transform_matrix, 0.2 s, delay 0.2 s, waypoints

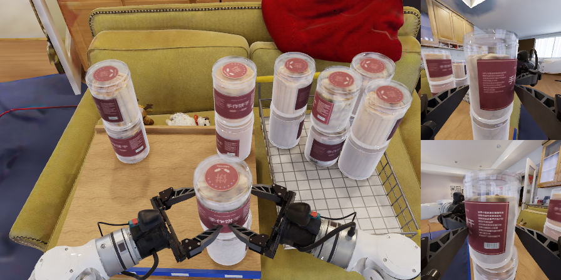R 361 -32 328, 41 91 0, 91 -41 0, 87. L 359 40 328, 45 -90 0, -90 -45 0, 87. Camera 4 -1 966, 65 4 -76, 1 -100 -4
right matrix: 0.000 0.912 0.411 0.361 0.003 -0.411 0.912 -0.032 1.000 0.002 -0.003 0.328; gripper: 0.087
left matrix: -0.001 -0.895 0.446 0.359 0.000 -0.446 -0.895 0.040 1.000 -0.001 0.000 0.328; gripper: 0.087

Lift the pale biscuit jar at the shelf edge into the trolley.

right matrix: -0.004 0.914 0.405 0.358 0.001 -0.405 0.914 -0.024 1.000 0.004 0.001 0.341
left matrix: -0.005 -0.899 0.438 0.356 0.003 -0.438 -0.899 0.032 1.000 -0.003 0.005 0.340
